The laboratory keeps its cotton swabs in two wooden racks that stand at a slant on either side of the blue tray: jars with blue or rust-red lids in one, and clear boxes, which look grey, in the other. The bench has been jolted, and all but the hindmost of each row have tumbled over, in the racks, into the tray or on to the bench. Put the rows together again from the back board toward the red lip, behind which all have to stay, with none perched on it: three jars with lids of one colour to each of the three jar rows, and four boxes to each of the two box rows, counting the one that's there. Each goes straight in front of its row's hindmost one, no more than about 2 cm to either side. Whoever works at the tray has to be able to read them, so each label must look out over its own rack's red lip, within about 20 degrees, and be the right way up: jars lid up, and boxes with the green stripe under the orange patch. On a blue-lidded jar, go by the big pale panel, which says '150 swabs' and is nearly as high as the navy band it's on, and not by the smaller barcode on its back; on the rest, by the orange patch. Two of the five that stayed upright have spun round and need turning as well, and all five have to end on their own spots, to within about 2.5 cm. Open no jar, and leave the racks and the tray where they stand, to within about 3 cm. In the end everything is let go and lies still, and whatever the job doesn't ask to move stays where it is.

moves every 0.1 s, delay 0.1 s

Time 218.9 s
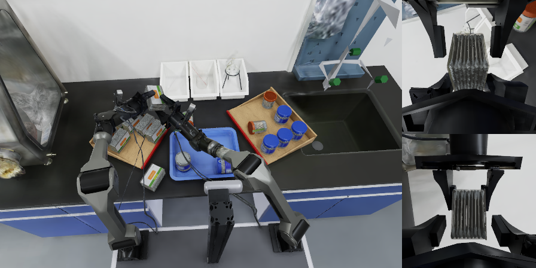C556 R457690417429472565538407501070 L450689421558526577462593497045

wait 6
R504503496
R508505492
R515509485499500499500
R521510481
R531506486501505496514
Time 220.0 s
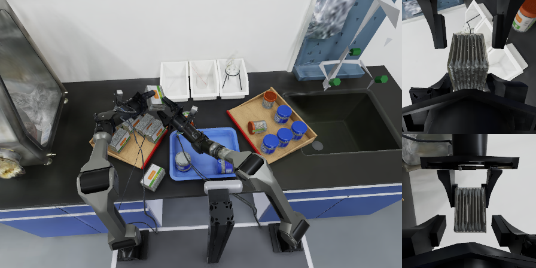C556 R460692414429472565537407502070 L450689421558526577462593497045

R539501493502509492514
R536500500503510492507
R537497508503512489500 L498506499500501504490
R537498513503513486500 L496511498501502508490
R530501513502511487500 L495512498501502508490
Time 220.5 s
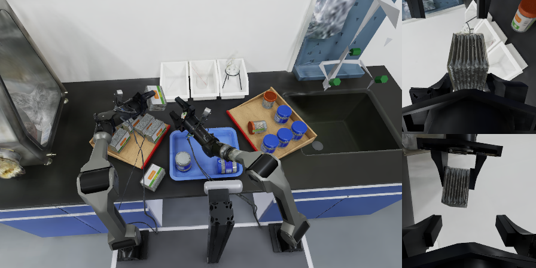C556 R475688413436475573529405493083 L450690421558528576460592497045

R531505515501512485500 L493517497501502512490
R534508516500512483500 L491522495501503516490
R528510513499510484500 L491519496501503514490
R531511513498511483500 L488521496501503516490
R534512512498511481500 L486524495501503518490
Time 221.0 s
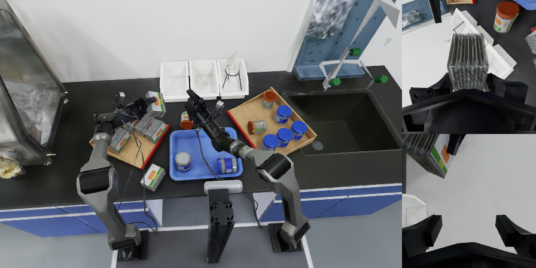C556 R488684419444481581512402485083 L449697419557537573445584500045

R528514510498509483500 L487521496501503516490
R531515510497509482500 L485522495501503517490
R534516510496510480500 L482524495501504519490
R528517508496508483500 L484521496501503516490
R531518507496508482500 L482522495501504517490
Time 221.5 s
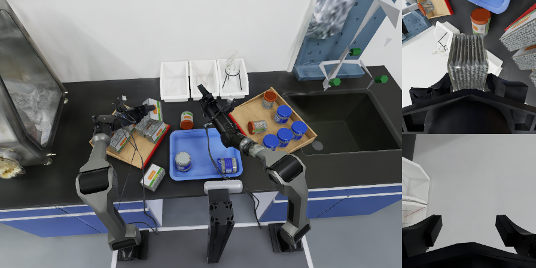C556 R503683423453491588490402485083 L445706415553550569429570504045

R534520506495508480500 L481525494501505519490
R528520505495507482500 L483520496501504516490
R531520504494506481500 L481522495501504517490
R534521502494506479500 L479524494501505519490
R528523501494505481500 L481521495501504516490
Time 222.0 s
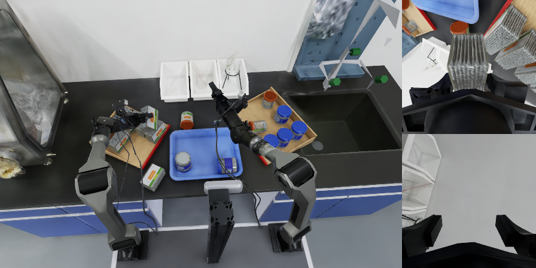C556 R516683425462501592469406488083 L440713411548560563417555511045

R531523500493505480500 L478521495500505518490
R534524498492504478500 L476522494500506519490
R528524498492503481500 L478519495501504516490
R529523496491502480500 L477520494500505517490
R532524494490502478500 L475522493500506519490
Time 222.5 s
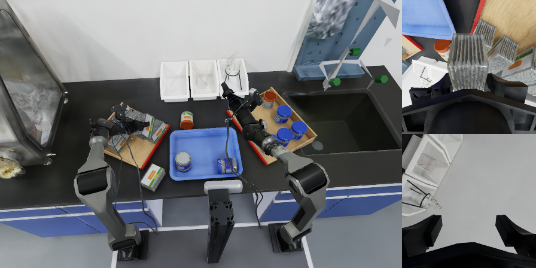C556 R529683425469510594451413493083 L436720408542569558410540518045

R526524495491501481500 L477518495500505517490
R527523492491499480500 L475520494500506518490
R530523488490498477500 L472521493500508520490
R523525491491498481500 L476518495501506517490
R523522488491496479500 L474518495500507518490
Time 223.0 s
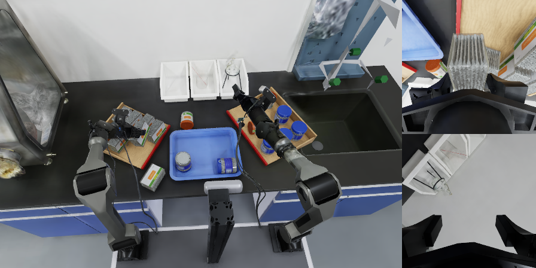C556 R544681420475521594430429496083 L429727403534579551407520530045

R524521484490494478500 L472519494500508519490
R526518479491491474500 L470519493500508519490
R525515477492489473500 L471519493499508519490
R519514476494487475500 L477517495499505514490
R513513476495486478500 L483512500500502510490
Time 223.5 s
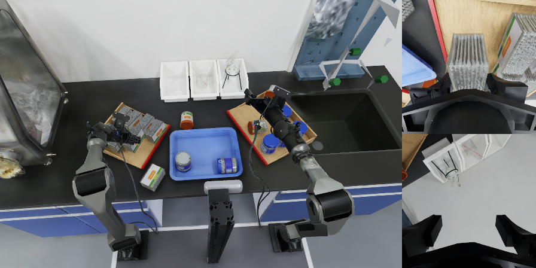C556 R555677412475527593414451491083 L423731399526585546409506540045

R507513476496484479500 L487508503501500506490
R503515477496483480500 L488506504501499505490
R498517477496482481500 L488506504501499505490
R494520478496482484500 L488506504501499505490
R491524486494485490500 L490506504501499504490
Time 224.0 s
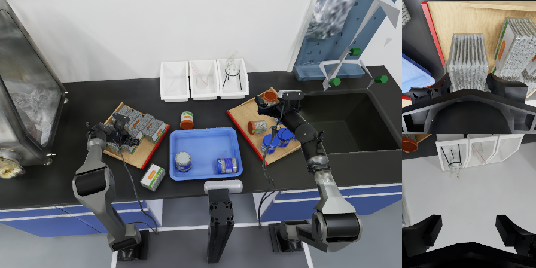C556 R562668400468527591406484471083 L421731398523586546409502542045

R489526489493487493500 L494505502
R488528491493487495500 L497504501
R488528492493487496500 L499502500
R487528494492488497500
R487528496492489499500
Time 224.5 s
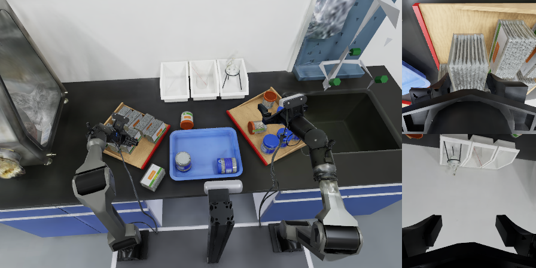C556 R563667394463527589408500462083 L419733399521586546409500541045

R487529496491490500500
R487529497491490501500
R487529497491489501500
R487529499491490503500
R487528502490491504500
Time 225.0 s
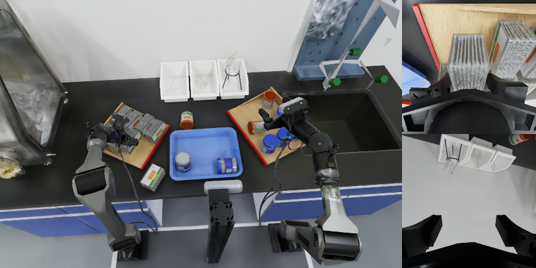C556 R563667390460527588410509457083 L419733399521586546409500541045

R487528505489492506500
R487528506489493507500
R488527506489494507500
R488527506489494507500
R490525506490494506500
